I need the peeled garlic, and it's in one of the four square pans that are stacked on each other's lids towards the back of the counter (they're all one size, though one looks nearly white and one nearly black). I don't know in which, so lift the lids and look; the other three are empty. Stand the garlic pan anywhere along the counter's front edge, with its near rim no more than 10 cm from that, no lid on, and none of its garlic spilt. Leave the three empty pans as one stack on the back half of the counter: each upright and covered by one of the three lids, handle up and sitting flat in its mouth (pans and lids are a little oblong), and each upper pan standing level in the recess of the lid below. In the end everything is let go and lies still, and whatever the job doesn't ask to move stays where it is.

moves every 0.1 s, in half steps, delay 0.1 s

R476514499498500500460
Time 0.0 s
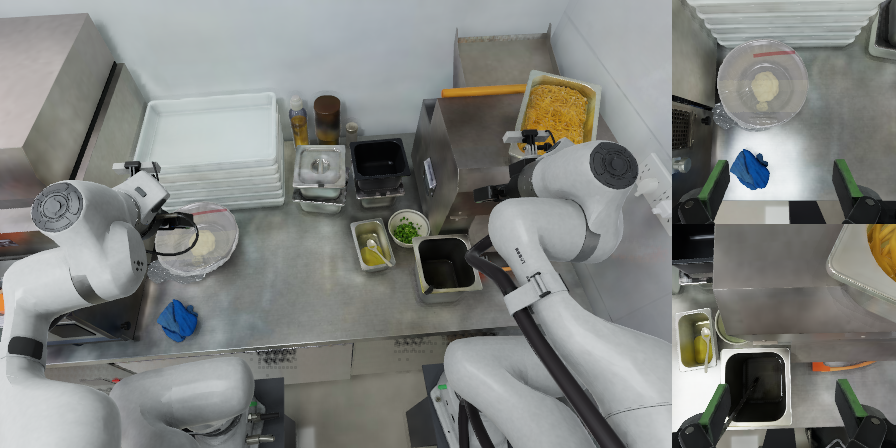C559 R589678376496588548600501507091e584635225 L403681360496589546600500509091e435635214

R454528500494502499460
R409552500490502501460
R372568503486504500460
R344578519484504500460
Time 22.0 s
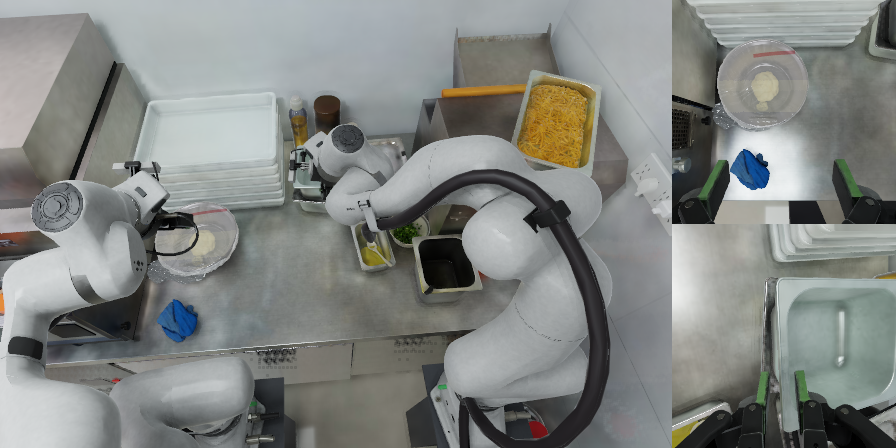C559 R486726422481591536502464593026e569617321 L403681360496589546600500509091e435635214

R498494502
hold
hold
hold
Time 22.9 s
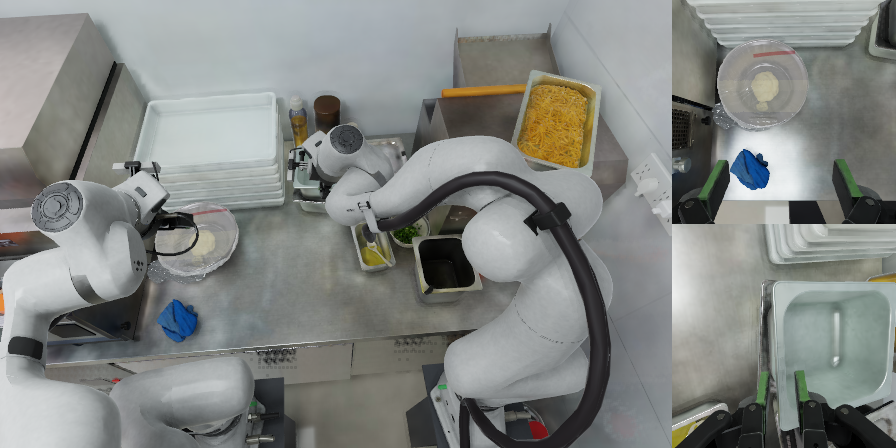C559 R485725422481591537502462593027e568617320 L403681360496589546600500509091e435635214

R495518505500500500508
R493522509
R490526511
R488524511
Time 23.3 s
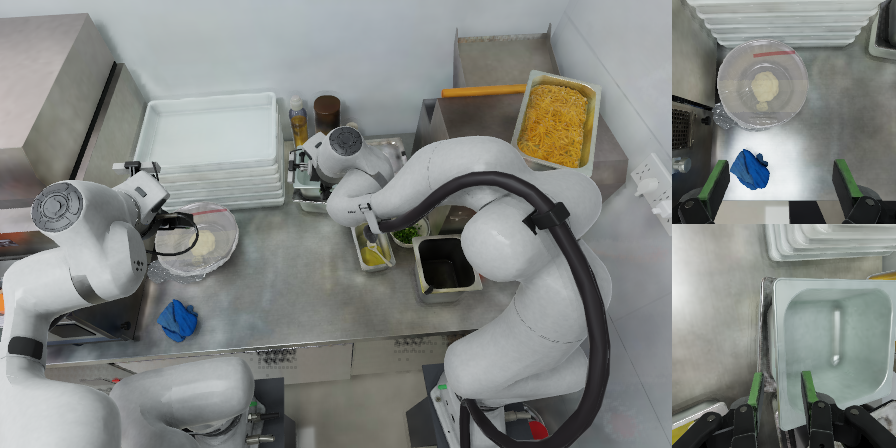C559 R486726423482591538502461592037e568617320 L403681360496589546600500509091e435635214

R486524512
R486524514
R484524516
R483522518
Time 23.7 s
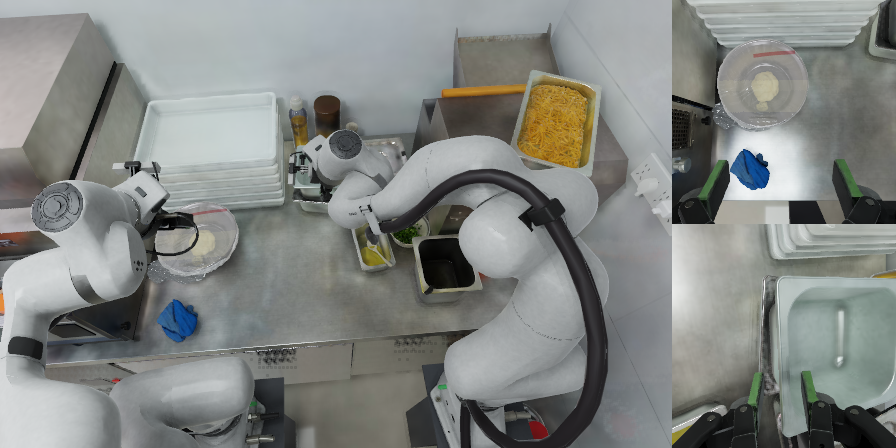C559 R486728423482591538502462592037e568618322 L403681360496589546600500509091e435635214

R483522520
R483522522
R481524522
R481522520
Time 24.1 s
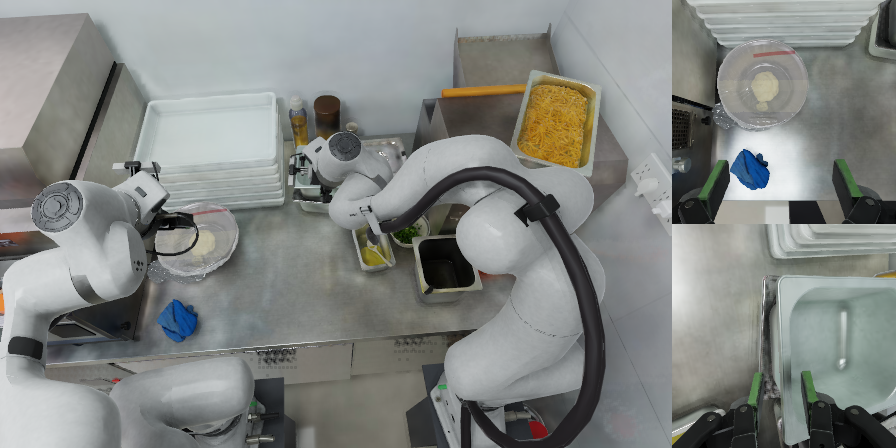C559 R486731423482591538502462592037e567619324 L403681360496589546600500509091e435635214

R481524520
R481524520
R481526522
R483524522
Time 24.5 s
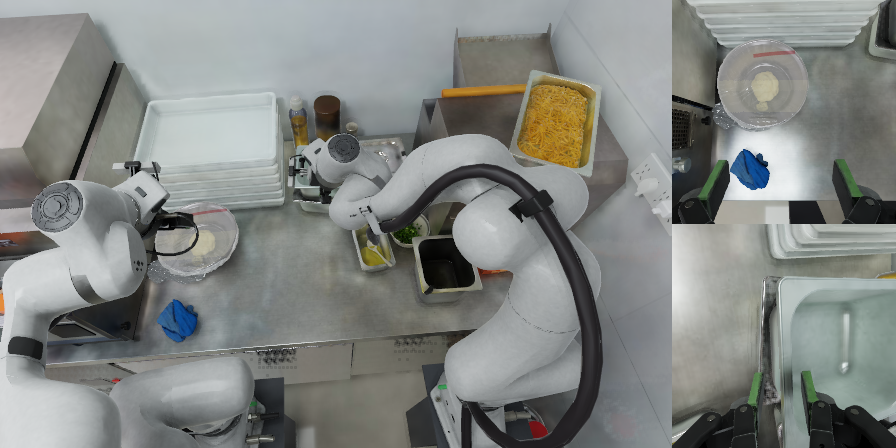C559 R485733424482591538502462592037e567620326 L403681360496589546600500509091e435635214

R483524522
R483524522
R481524522
R481524520
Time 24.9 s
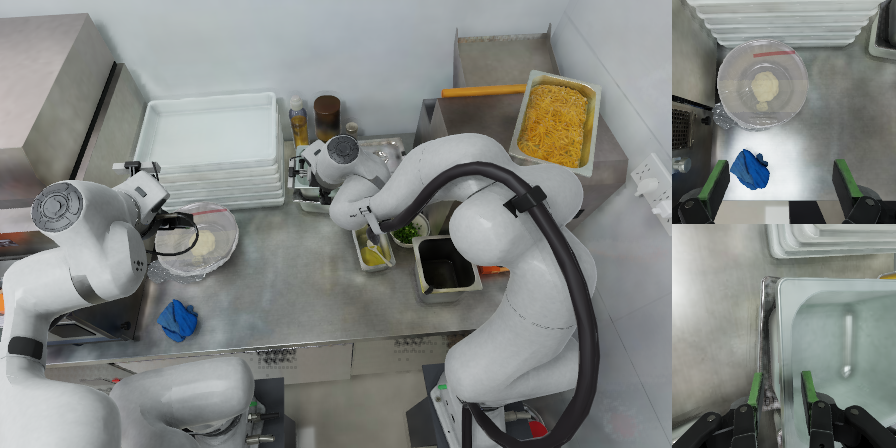C559 R485735425482591538502462592037e566622328 L403681360496589546600500509091e435635214

R483518518
R486514516
R486510516
R488508515
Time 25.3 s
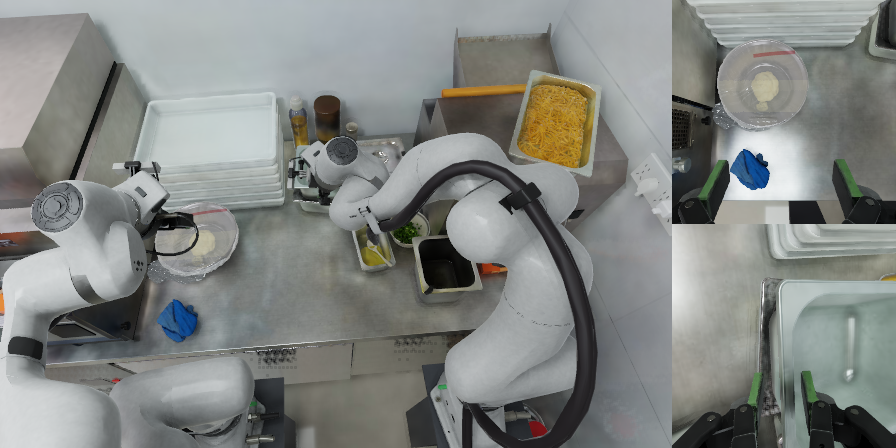C559 R484737426482591538502462592037e566623329 L403681360496589546600500509091e435635214

R486508514
R488508513
R493508509
R495504505
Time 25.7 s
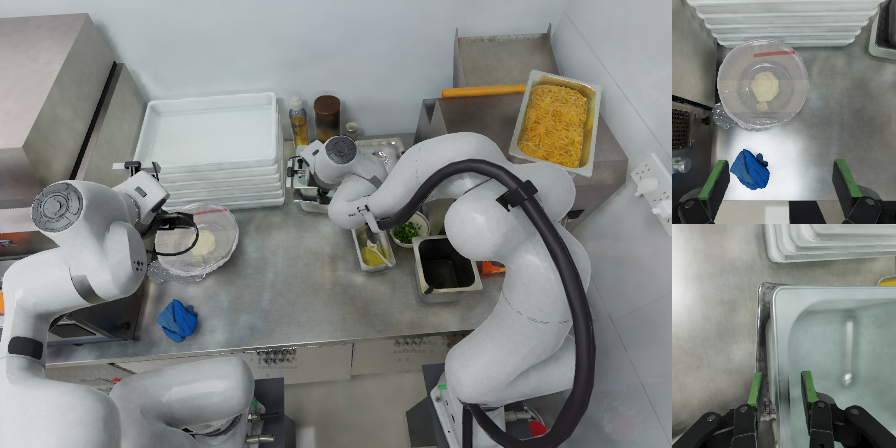C559 R483738427481591538502462592037e565624330 L403681360496589546600500509091e435635214

hold
hold
R502496498
R503498496
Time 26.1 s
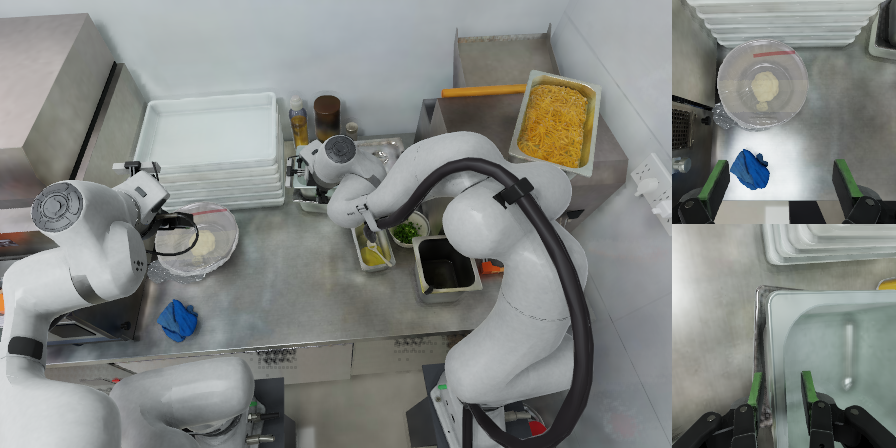C559 R482738428481591537502462593037e565625332 L403681360496589546600500509091e435635214

R504498497
R504498497
R504498497
R504498497
R504498497
R504498497
R504498497
R504498497
R504498497
R504498497
R504498497
R504498497
R504498499
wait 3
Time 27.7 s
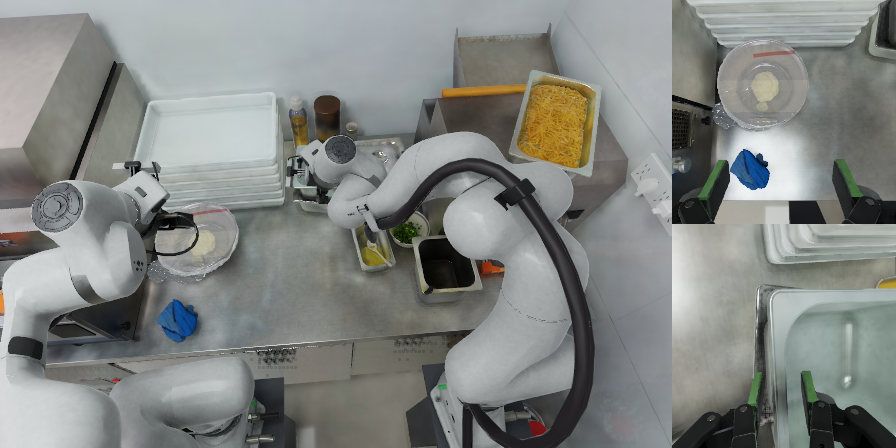C559 R482738428481591538502462592037e565624331 L403681360496589546600500509091e435635214

hold
hold
R500502500500500502464
R500502500500500502464
R500502500500500502467
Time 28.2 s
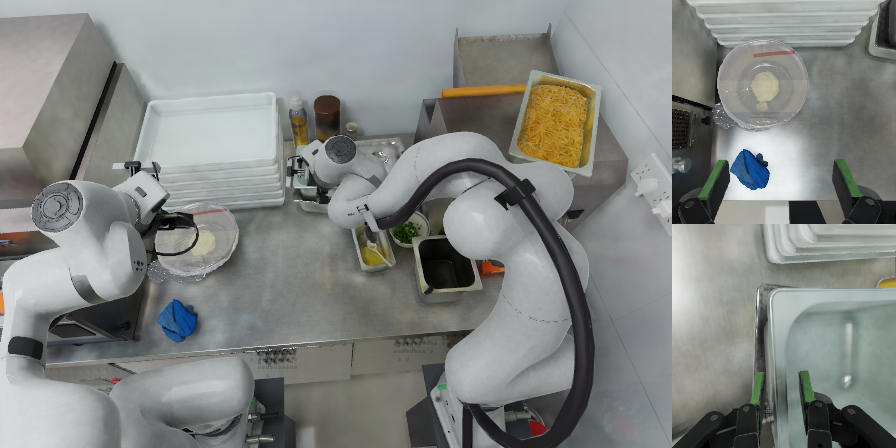C559 R483738428481591538502462592029e565624331 L403681360496589546600500509091e435635214

R498500500500500502477
R498500502500500502486
R496498501500500502489
R496498501500500502489
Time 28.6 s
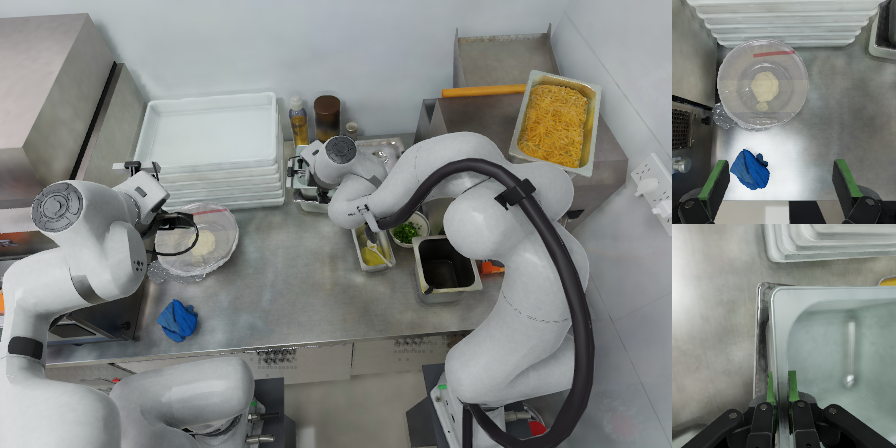C559 R483738428481591537502462593012e565624331 L403681360496589546600500509091e435635214

R496498501500500502489
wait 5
R496500501
R496492501
R496484501
R496464501
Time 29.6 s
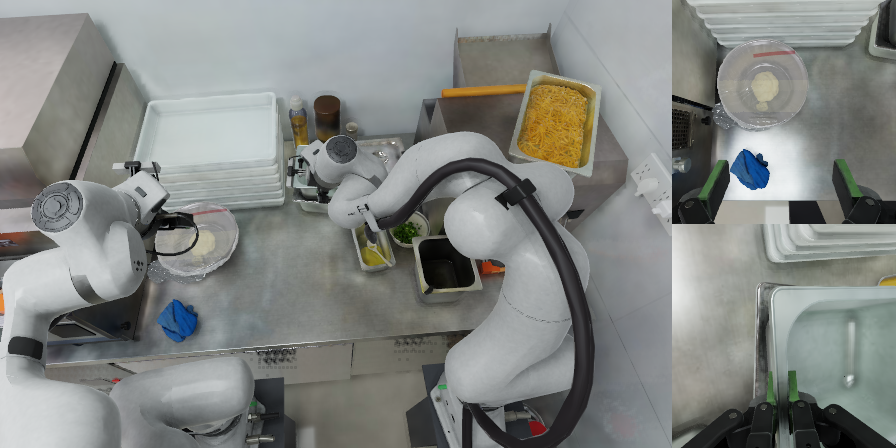C559 R483738427481591537503463593012e565624331 L403681360496589546600500509091e435635214

R496444503
R493408509502520498490
R492376515503542494490
R485354518503562492490
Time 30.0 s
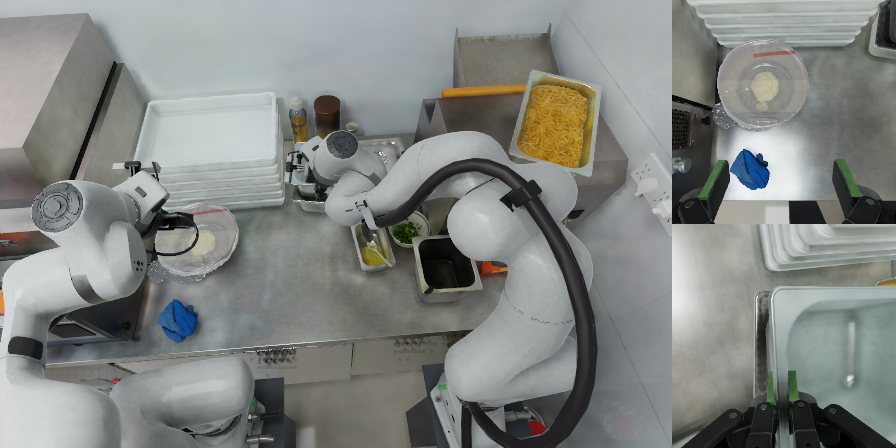C559 R481733428480591537507464593012e566623329 L403681360496589546600500509091e435635214

R477340519503574494490
R478344525503578494490
R486354532503580494490
R518398549503582494490
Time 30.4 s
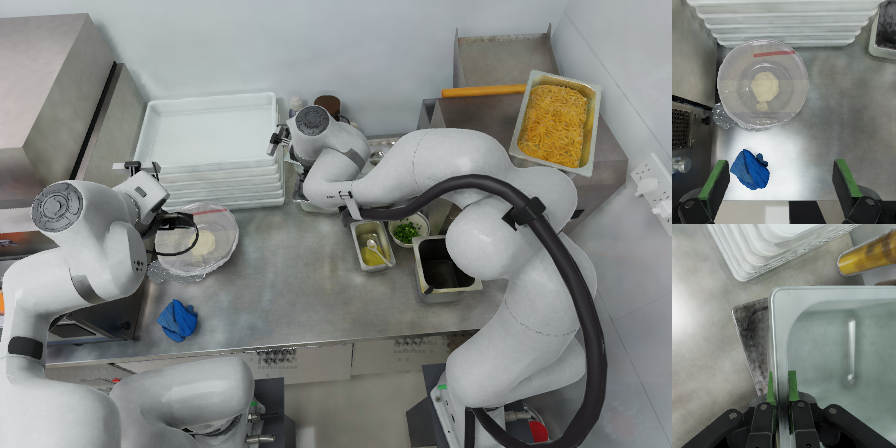C559 R478713429494591540537464586012e562620323 L403681360496589546600500509091e435635214

R546436565503584494490
R584474580503586494490
R609498591503584492490
R621508593503584492490
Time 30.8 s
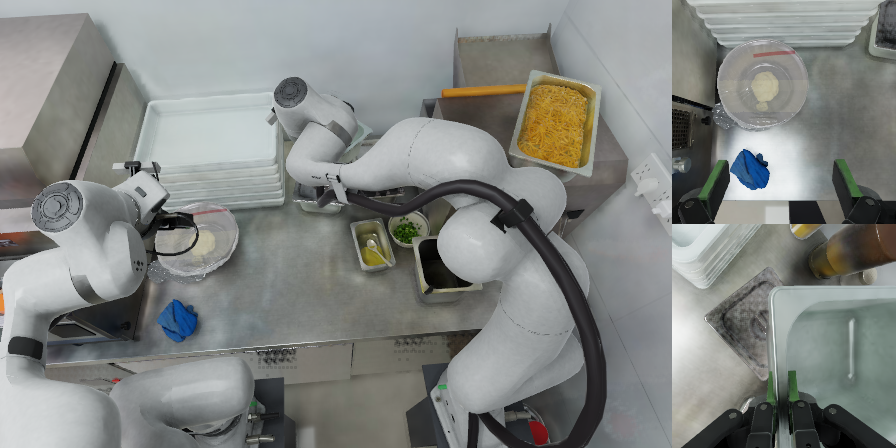C559 R484703435510592538568466565012e559621324 L403681360496589546600500509091e435635214

R623506587505586491490
R614500580505582491490
R607494573505580491490
R583490560505564491490
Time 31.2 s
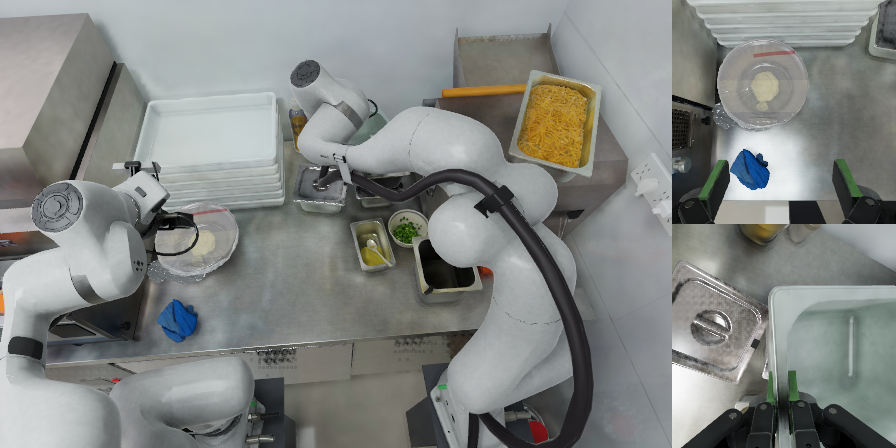C559 R503707446524592530588466534012e559625330 L403681360496589546600500509091e435635214

R562488547503552490490
R532488529503534490490
R512486516501522492490
R503486506501512492490
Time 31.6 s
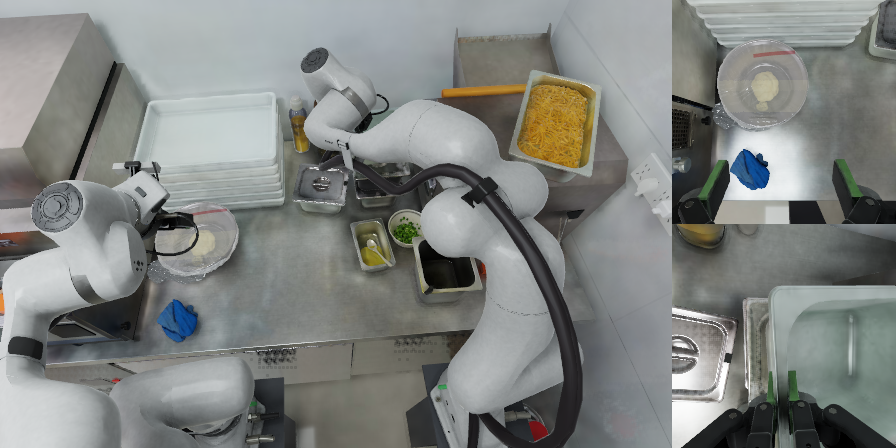C559 R513707452531592524593465514012e558629335 L403681360496589546600500509091e435635214

R502484502501510492490
R506484503501508492490
R508484501501508492490
R508488503501506492490
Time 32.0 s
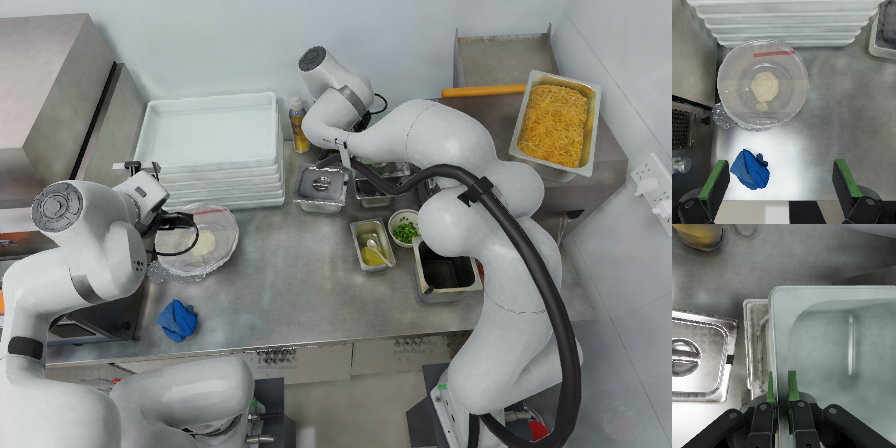C559 R512707452532592524593465511012e557630336 L403681360496589546600500509091e435635214

R506492503501504494490
R505496505
R505500505
R505500505
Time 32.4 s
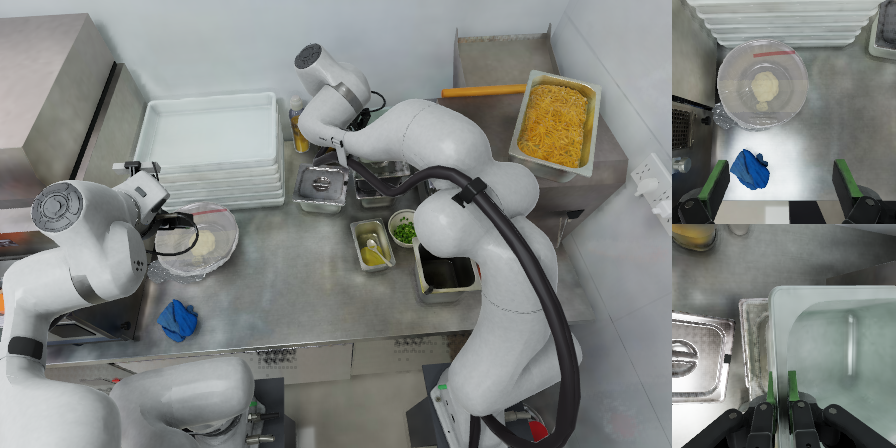C559 R513705452534591523593463509012e556631336 L403681360496589546600500509091e435635214

R506500503
hold
hold
hold
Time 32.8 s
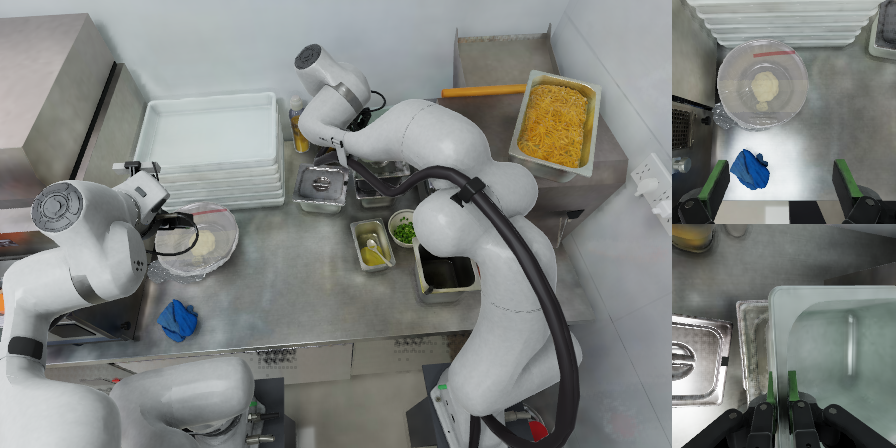C559 R513706453535591523592462509012e555632337 L403681360496589546600500509091e435635214

hold
R497516492
R494528487
R492532485
R493538489
R493536495
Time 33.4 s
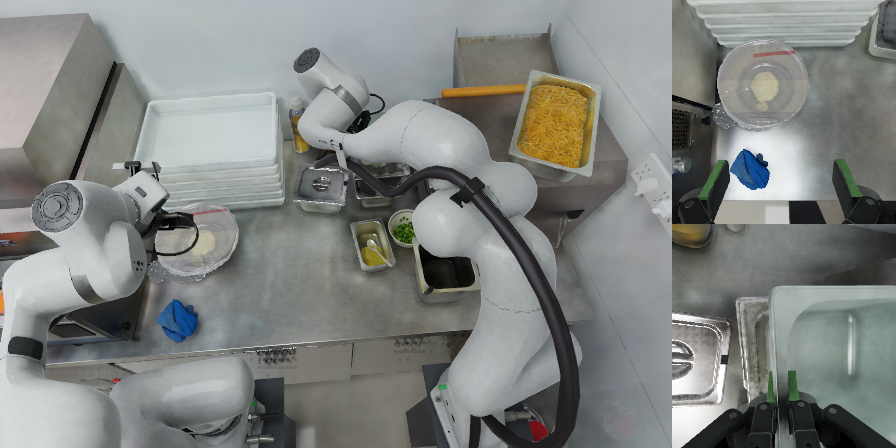C559 R513708451536591522592461509012e555632337 L403681360496589546600500509091e435635214

R494530499
R496526501
R496522501
R496522501
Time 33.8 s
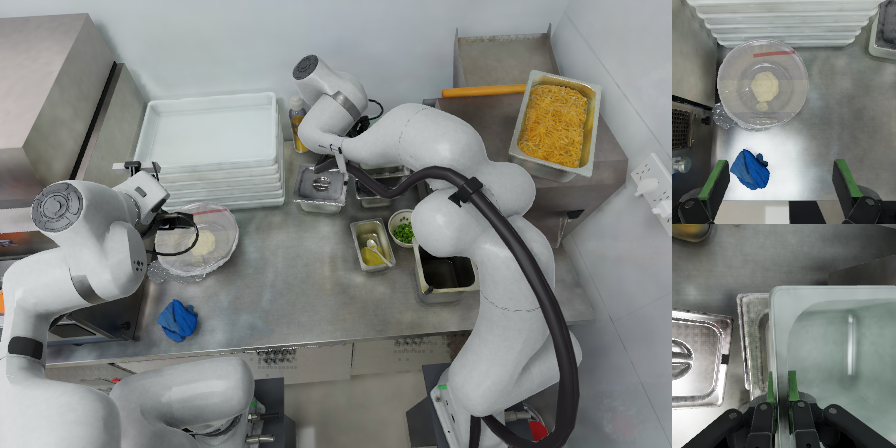C559 R513712451536591522592461509012e555632337 L403681360496589546600500509091e435635214

R496522503
R497522504
R497524504
R497520504
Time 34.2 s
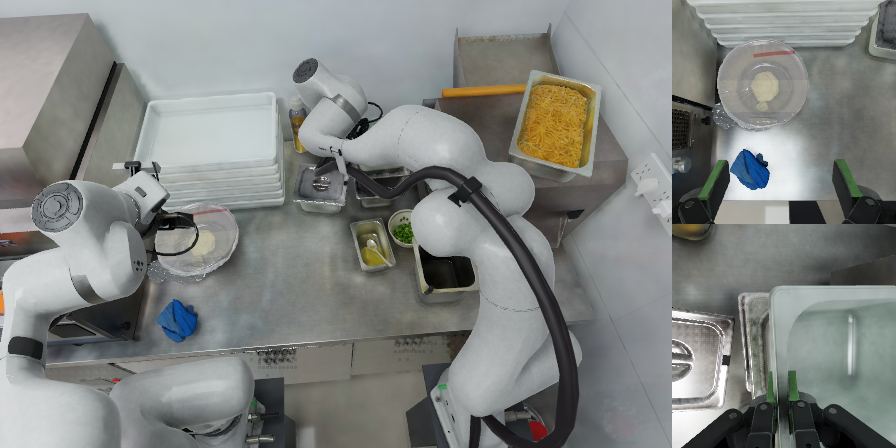C559 R513714451536591522592461509012e555633337 L403681360496589546600500509091e435635214

R497514504
R497510504
R499508504
R499506504
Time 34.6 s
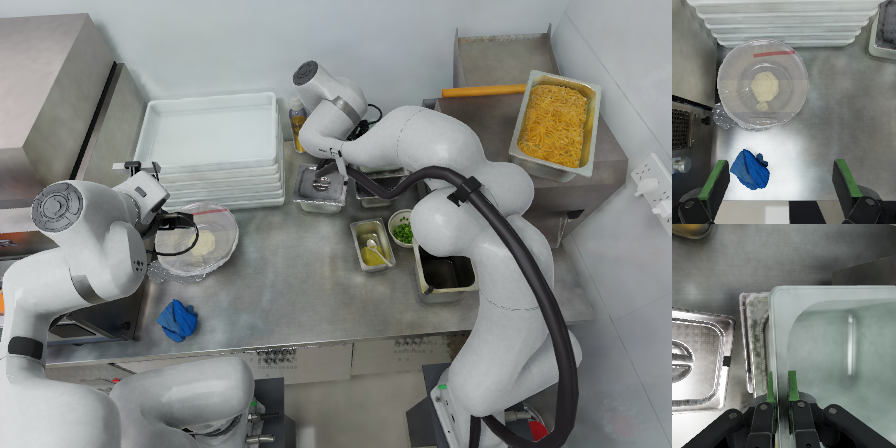C559 R512715451536591522592461509012e555633337 L403681360496589546600500509091e435635214

R499508504
R500506502
hold
R503502494
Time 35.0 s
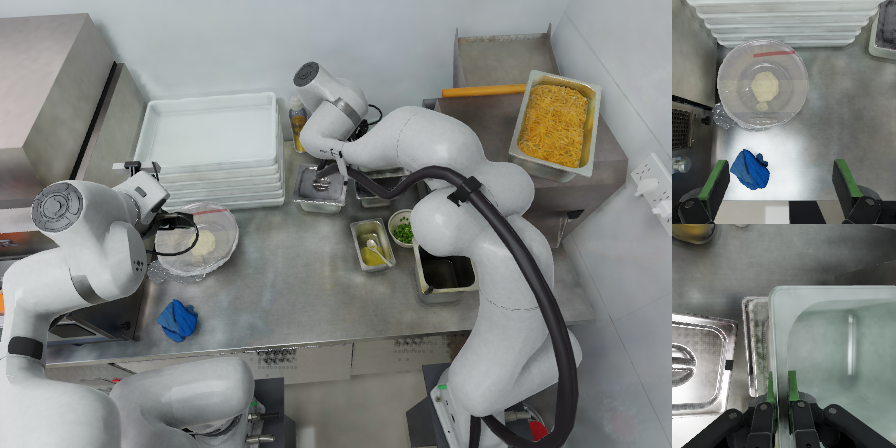C559 R512715452535591523592462509012e555633337 L403681360496589546600500509091e435635214

R503502494
R503502494
R503504494
R503504494
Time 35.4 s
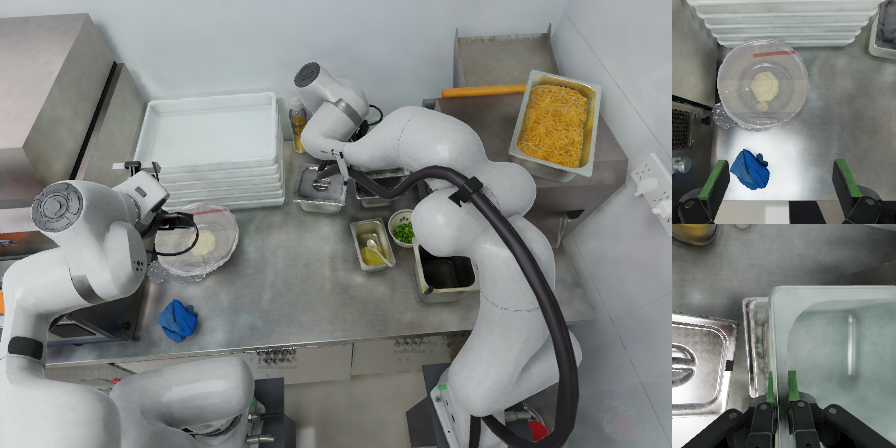C559 R512715452535591524592462509012e555632337 L403681360496589546600500509091e435635214

R503504496
R503504496
R501504496
R501504496
R500504498498500500525
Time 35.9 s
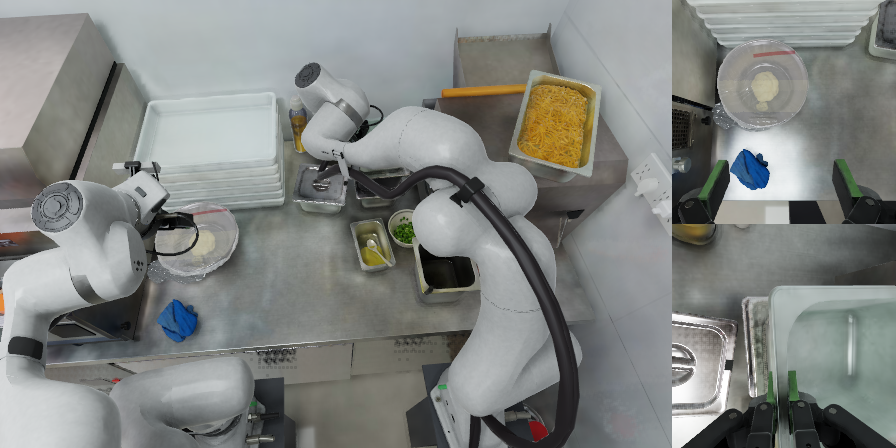C559 R512715451535591524592462509012e555632337 L403681360496589546600500509091e435635214

R500504498498500500525
R500504498498500500524
R498500500500500500515
R496496499500500500506
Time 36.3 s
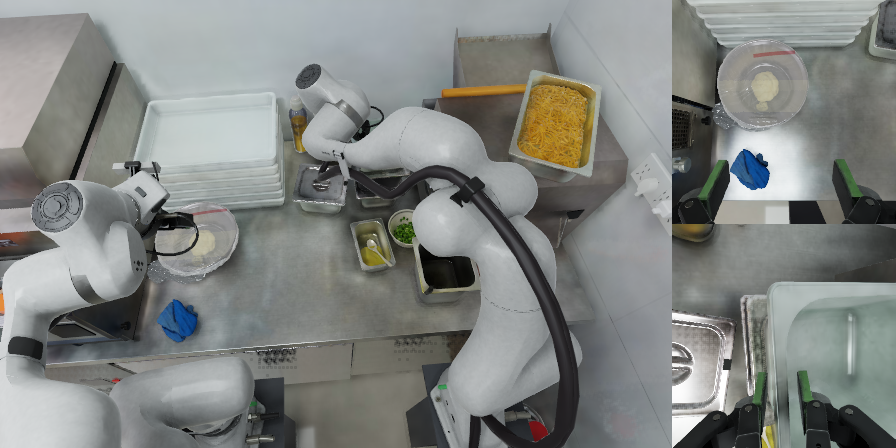C559 R513716451535591524592462509034e555632337 L403681360496589546600500509091e435635214

R496496501
R496496501
R496496501
R496496501
R496496501
R496498501
hold
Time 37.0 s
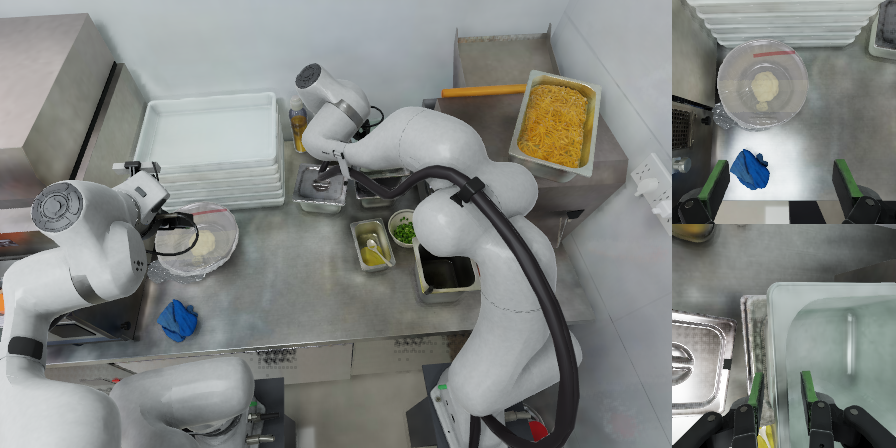C559 R513716451535591524592462509037e555632337 L403681360496589546600500509091e435635214

R489478494
R482458487
R472430480
R467412473
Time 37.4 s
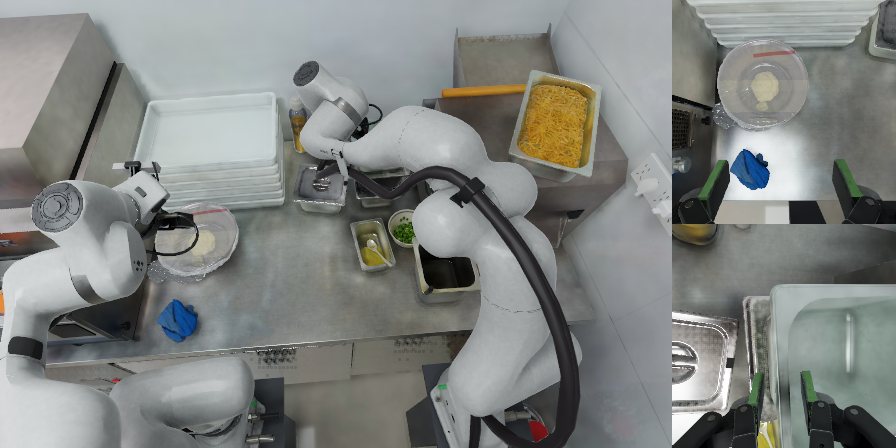C559 R511713451535590524592462509037e555631336 L403681360496589546600500509091e435635214

R457424472496488503500
R447446475491476505500
R440492484485458508500
R434526493481446509500
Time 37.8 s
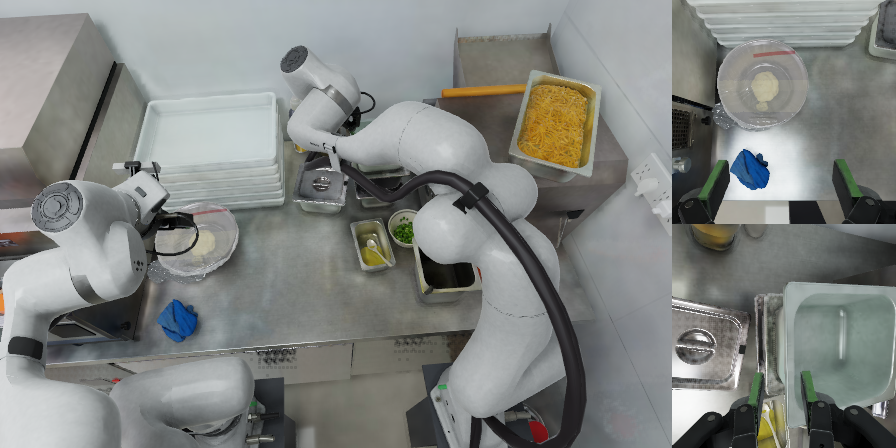C559 R504701447532591526592463515037e554630333 L403681360496589546600500509091e435635214

R437562500478434511500
R440586508478426515500
R454610510478424517500
R462620509479424517500
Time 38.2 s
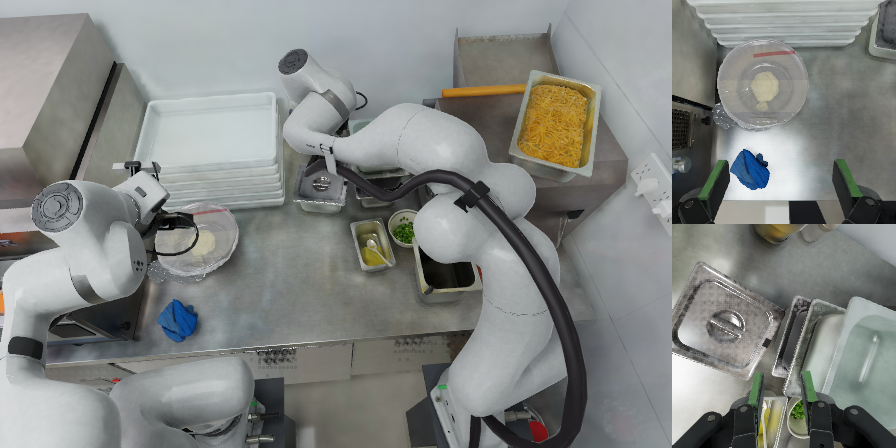C559 R494707445521595525584470546037e555630334 L403681360496589546600500509091e435635214

R469622506479422517500
R469620502479422519500
R468618500479422519500
R467616502481422520500
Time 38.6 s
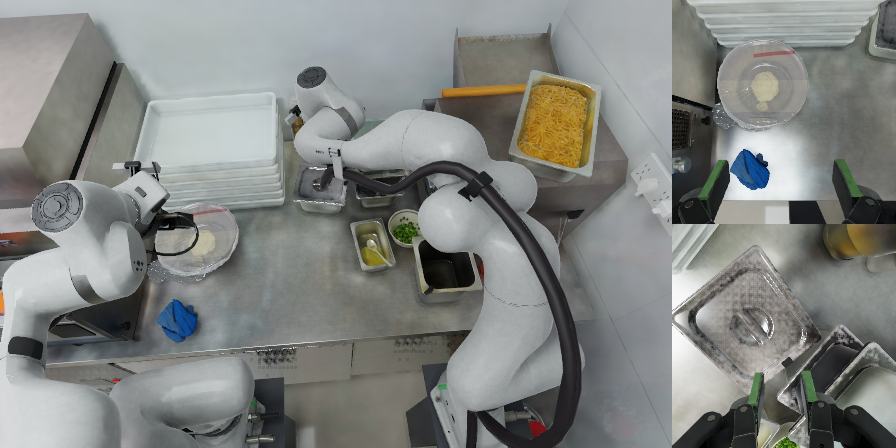C559 R490724445506598519562482577037e558634340 L403681360496589546600500509091e435635214

R465614503481422520500
R463612503481422522500
R467594508485436520500
R470574514487448518500
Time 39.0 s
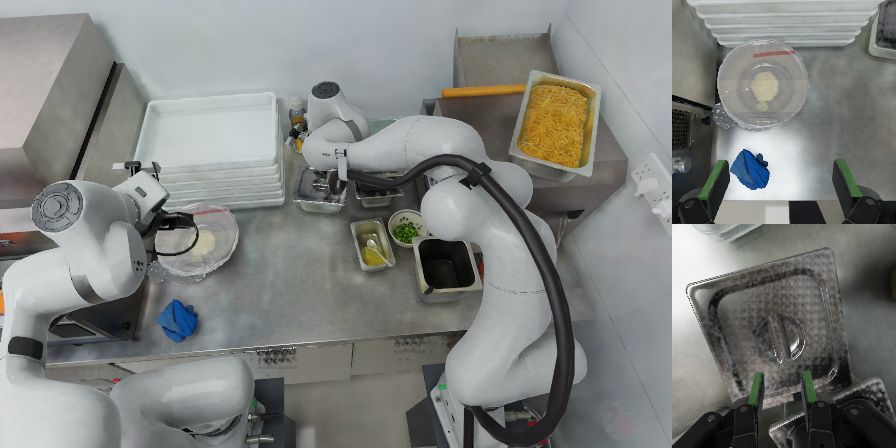C559 R487740443495600507529494596037e561640346 L403681360496589546600500509091e435635214

R475544519494468515500
R478524517496482514500
R482510516499490510500
R486504512499494508500
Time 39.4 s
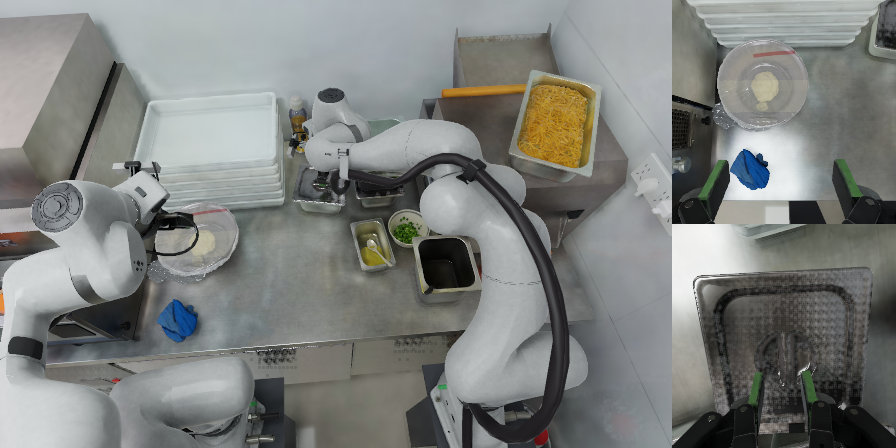C559 R485747443490599502513499599037e562645351 L403681360496589546600500509091e435635214

R490504511499496508500
R493506509499498506500
R495508509
R497506508
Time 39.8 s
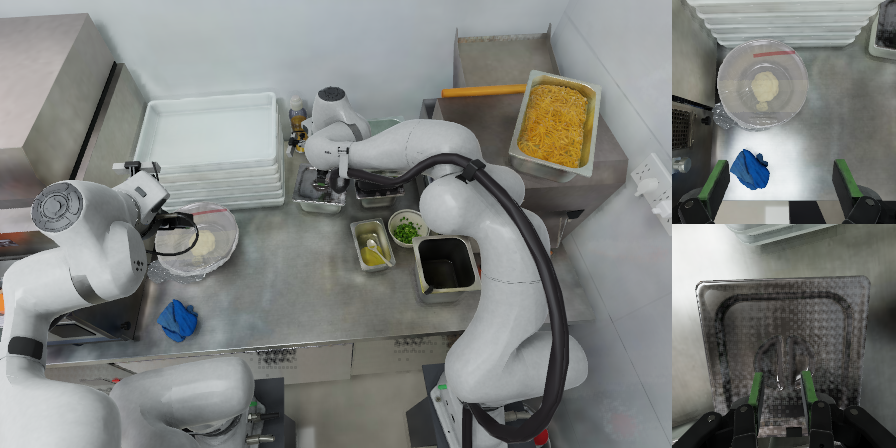C559 R484747444488599502512500599037e562646352 L403681360496589546600500509091e435635214

R495504505
R496502503
hold
hold
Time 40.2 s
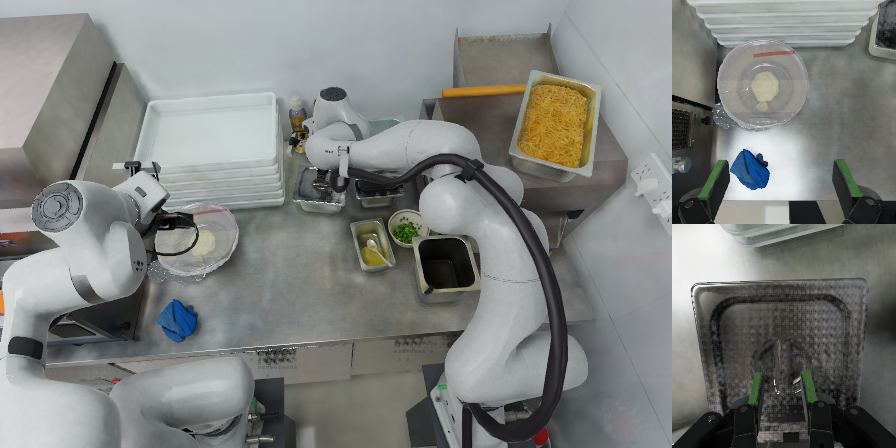C559 R483748445487599501512500599037e562647352 L403681360496589546600500509091e435635214

hold
hold
hold
R502508498500500500489
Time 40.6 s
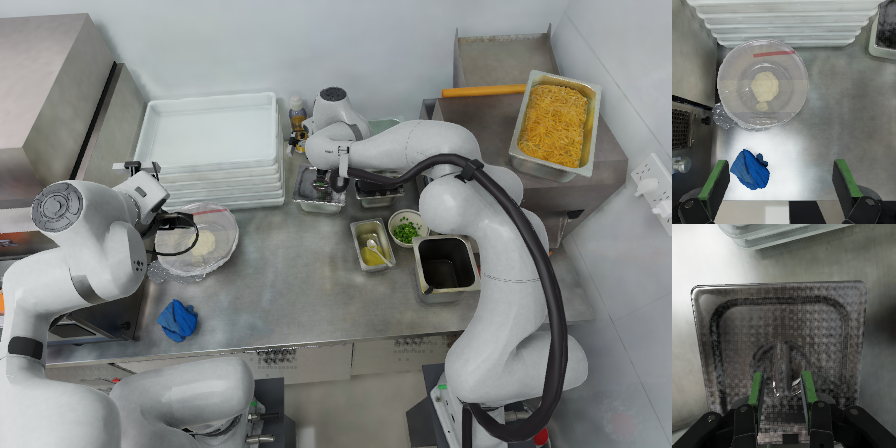C559 R483747445487599502512500599037e562647352 L403681360496589546600500509091e435635214

R502514498500502500489
R500522498500502500492
R502526498
R502528498
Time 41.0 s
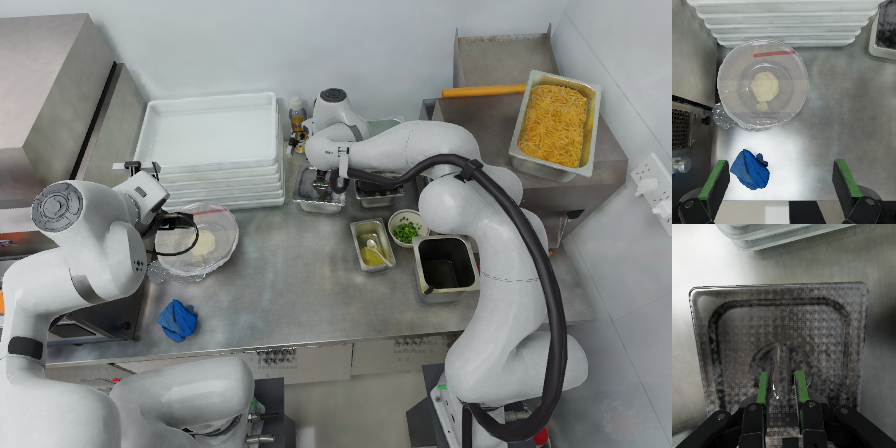C559 R483749445486599502512500599026e562648353 L403681360496589546600500509091e435635214

R504528499
R506526501
R506524501
R508520501
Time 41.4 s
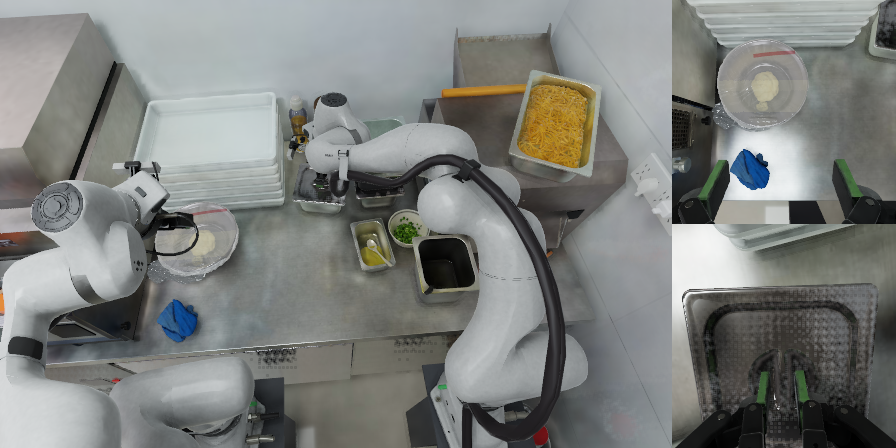C559 R482752445485599501512501599026e561650354 L403681360496589546600500509091e435635214

R508520501
R508520501
R508520501
R508516501
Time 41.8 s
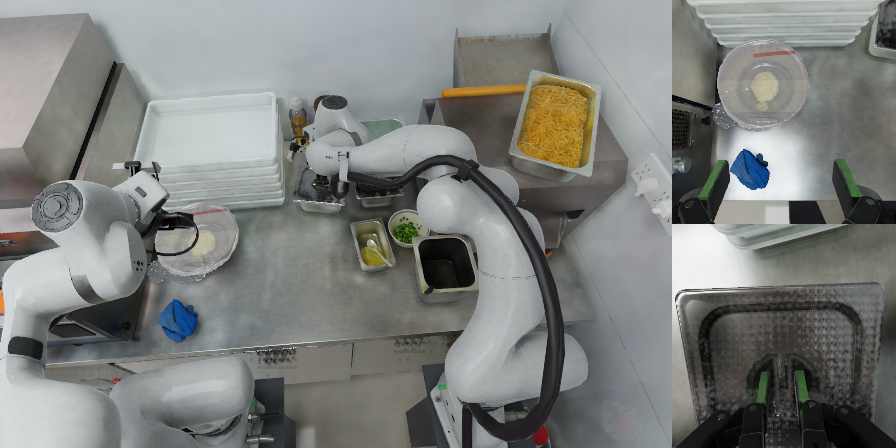C559 R482755445485599501512501599026e561651354 L403681360496589546600500509091e435635214

R508510501
R508506501
R508504501503500494500
R508504501
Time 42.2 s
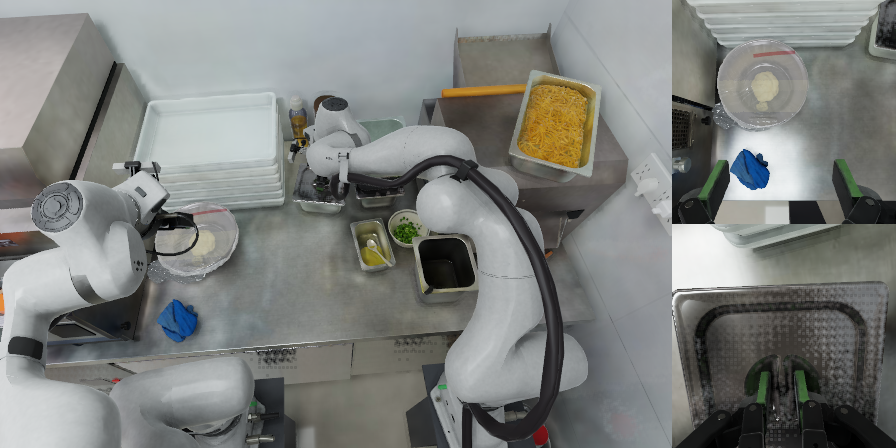C559 R482756445485599501513501599026e561651355 L403681360496589546600500509091e435635214

R506502499
R504500499
R504500499
R504500499
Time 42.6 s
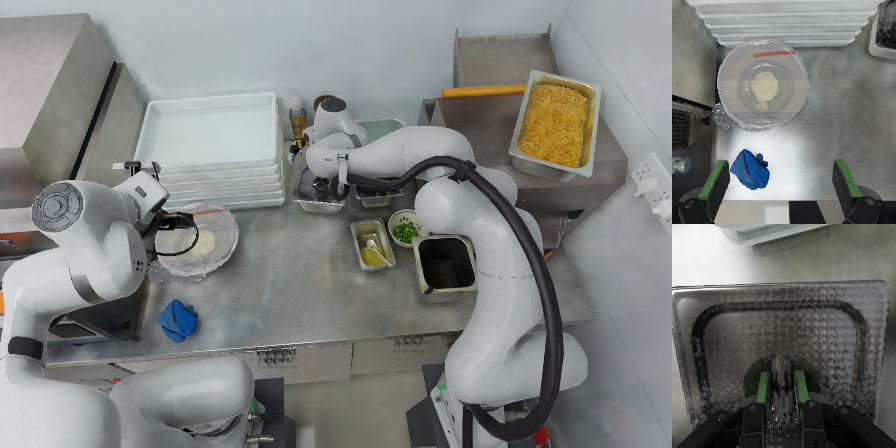C559 R482756445486599501512500599026e561651354 L403681360496589546600500509091e435635214

R504500499
R504500499
R504500499
R504500499
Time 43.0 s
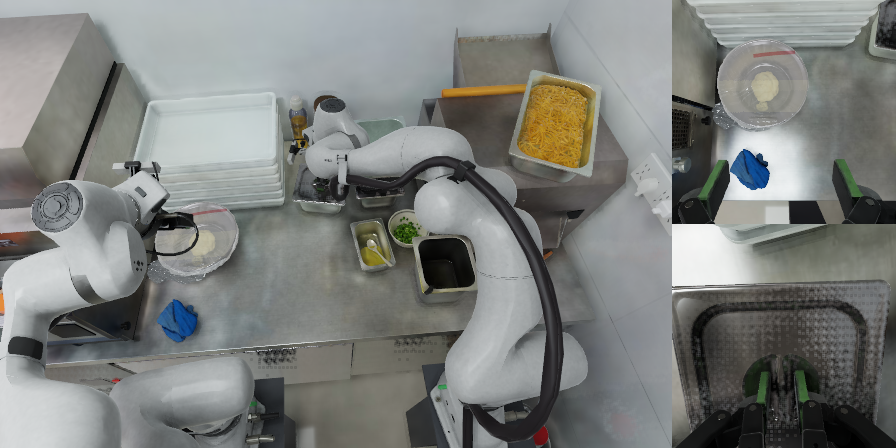C559 R483756445487599502512500599026e560651354 L403681360496589546600500509091e435635214

R504500499
R504500499
R504500499
R502500498500500500475
R502500498500500500475
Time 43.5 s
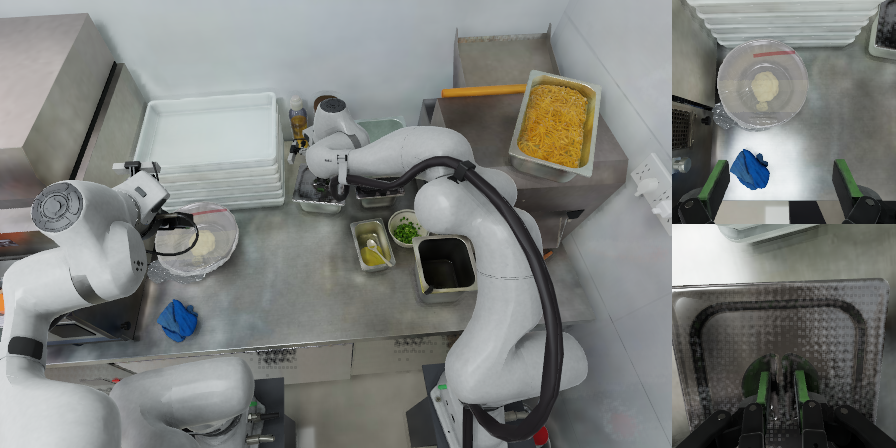C559 R483756445487599502513500599024e560651354 L403681360496589546600500509091e435635214

R501500496500500500479
R499500496500500502488
R498500498500500502492
R498500498500500502492
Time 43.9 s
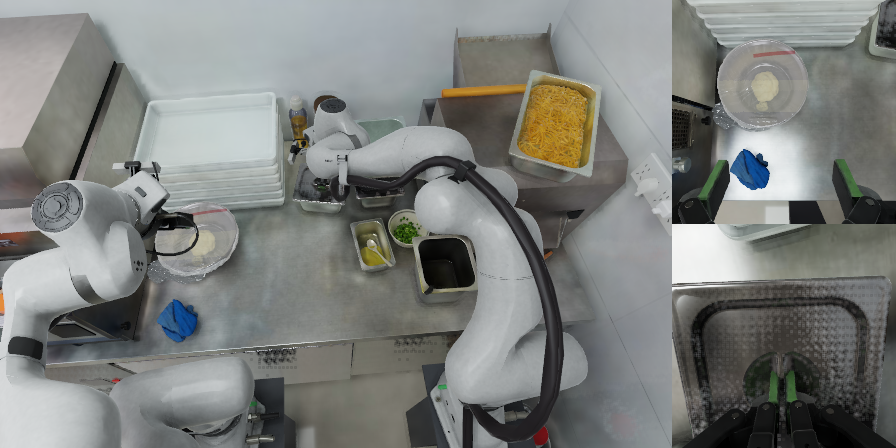C559 R483756445487599502513499599009e561651354 L403681360496589546600500509091e435635214

R498500498500500502492
hold
hold
hold
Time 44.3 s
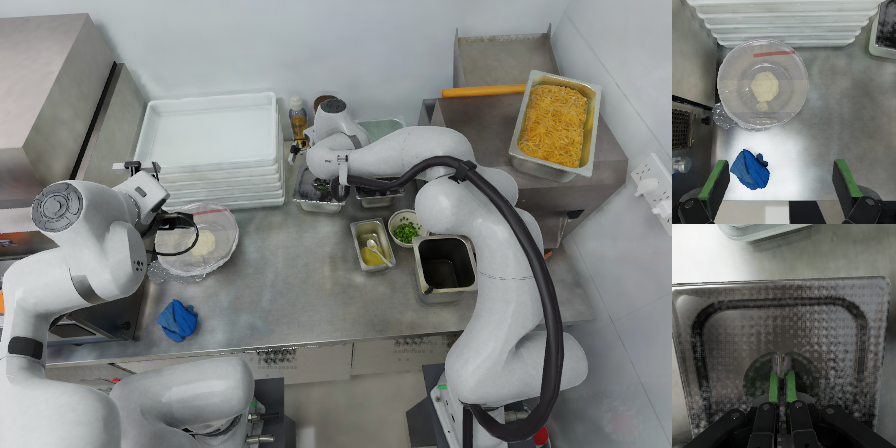C559 R483756445487599503513499599009e561650354 L403681360496589546600500509091e435635214

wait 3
R498492498
R498486498
R498470498
R498456500
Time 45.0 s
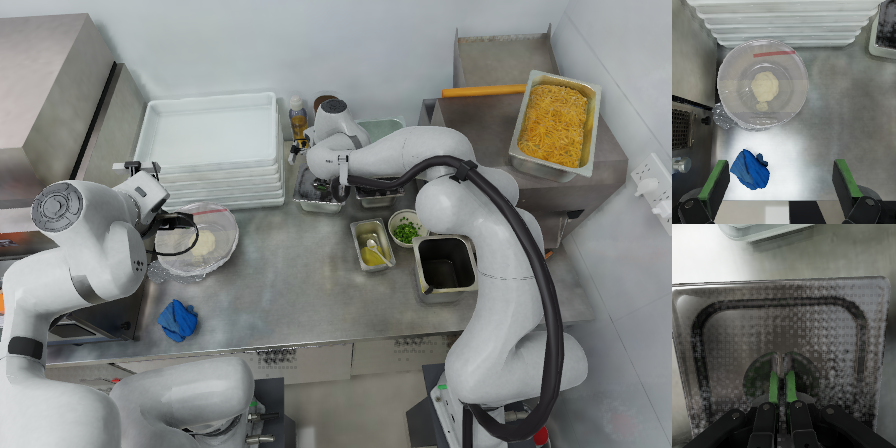C559 R483756445487599503513499599009e561650354 L403681360496589546600500509091e435635214

R496426497498494500492
R495400493498488500492
R490380487496474497492
R486370486498462500492
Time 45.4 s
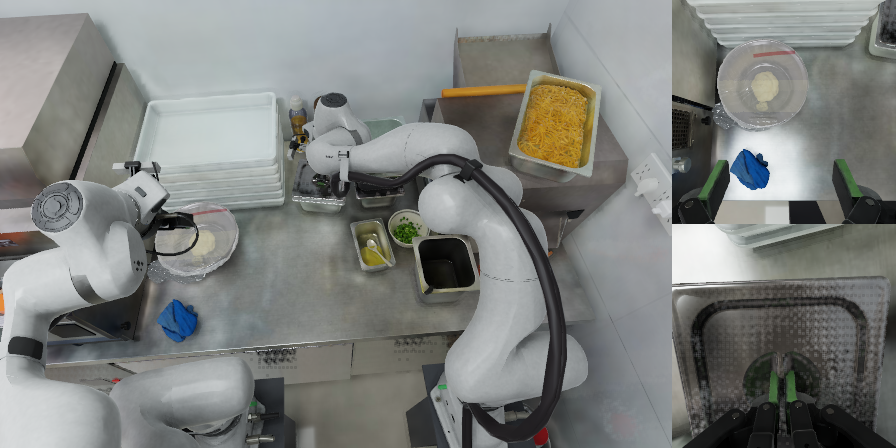C559 R483749445486599503511499599009e562647352 L403681360496589546600500509091e435635214

R483386488498462500492
R485408492496466499492
R492442497496476499492
R494466501496486501492
